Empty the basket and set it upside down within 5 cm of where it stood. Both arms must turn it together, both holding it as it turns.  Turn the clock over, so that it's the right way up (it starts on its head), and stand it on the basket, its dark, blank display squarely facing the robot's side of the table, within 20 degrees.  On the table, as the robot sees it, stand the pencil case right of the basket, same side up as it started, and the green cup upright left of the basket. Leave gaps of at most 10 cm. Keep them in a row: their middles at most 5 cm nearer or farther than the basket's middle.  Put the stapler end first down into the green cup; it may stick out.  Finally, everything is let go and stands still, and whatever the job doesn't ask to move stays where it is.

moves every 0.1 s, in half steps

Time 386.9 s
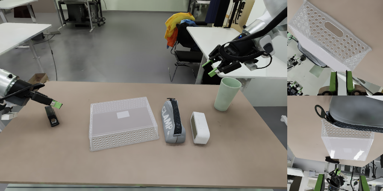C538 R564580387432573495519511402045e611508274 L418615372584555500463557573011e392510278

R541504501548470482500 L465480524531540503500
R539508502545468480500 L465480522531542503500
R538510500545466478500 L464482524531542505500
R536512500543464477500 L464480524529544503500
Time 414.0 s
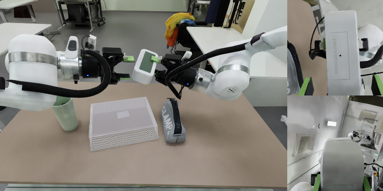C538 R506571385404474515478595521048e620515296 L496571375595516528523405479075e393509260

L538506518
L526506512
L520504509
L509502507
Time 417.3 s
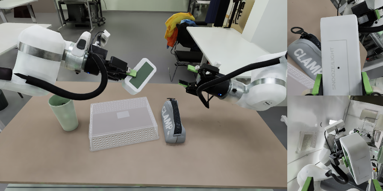C538 R537579380405473514477595521071e633516288 L494581374591541506537428442047e398509267

R500508500 L472532492528534534490
R502506500 L472532492530534534490
L474532492530534534490
L473532494530532534490
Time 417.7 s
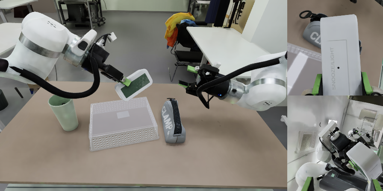C538 R537579380404474514477595521071e633516288 L490587373580560497535449421047e399509269

L473530494530532534490
L471532495530532534490
L471534495530532534490
L473532494530532534490
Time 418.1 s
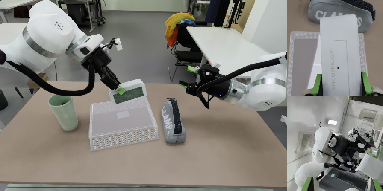C538 R537579380404474514477595521071e633516288 L483595371560580495520479404047e400509268

L471530495532532533490
L473554494527528530490
L477582494522522525490
L486584500513512514490
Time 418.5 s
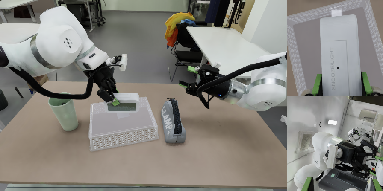C538 R537579380404474514477595521071e634516288 L478608370543590500503498400047e401509268

L499562504507502503490
L503524504
L500512500
L500508498
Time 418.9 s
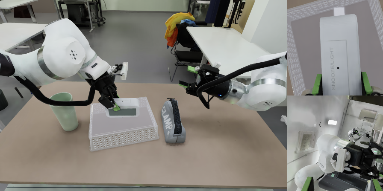C538 R537579380404474514477595521071e634516288 L478613370543590501503500400047e403509270

L500508498
L500508498
L500508498
L500508498
L500508498
L500508498
L500508498
L500508498
L500508498
L500508498
L500508498
L500508498
L500508498500500502527
L498506498500500502527
L500508498500500502527
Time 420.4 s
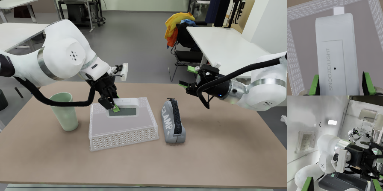C538 R537579380404474514477595521071e634516288 L478614370543590501503500400058e403509270

L500502502500500500522
L492472501500500500513
L482448501
L469416497
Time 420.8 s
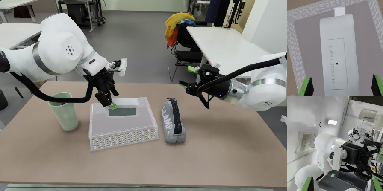C538 R537579380404474514477595521071e634516288 L476607371543590502503501400075e401509268

L465404496
L469412495
L473426496
L479452497
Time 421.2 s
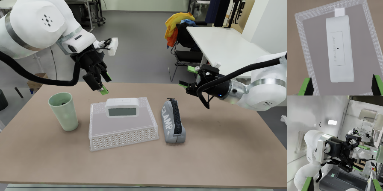C538 R537579380404474514477595521071e634516288 L471591370543590502503501400075e397509261

L486466498
L491486497
L498494498
L498500498
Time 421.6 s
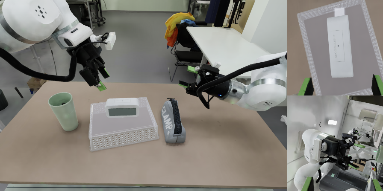C538 R537579380404474514477595521071e634516288 L470587370543590502503501400075e396509260

hold
hold
hold
hold
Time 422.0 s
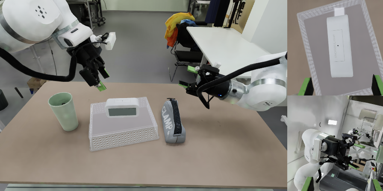C538 R537579380404474514477595521071e634516288 L470587370543590501503500400075e396509260

hold
hold
hold
hold
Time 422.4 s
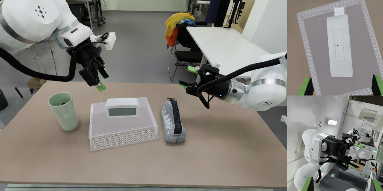C538 R537579380404474514477595521071e634516288 L469587370542591501503500400075e396509260

hold
hold
hold
hold
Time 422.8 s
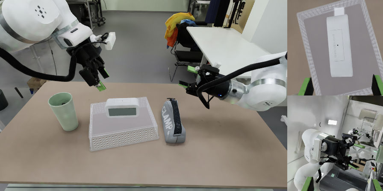C538 R537579380404474514477595521071e634516288 L469587370542591501503500400075e396509259

done
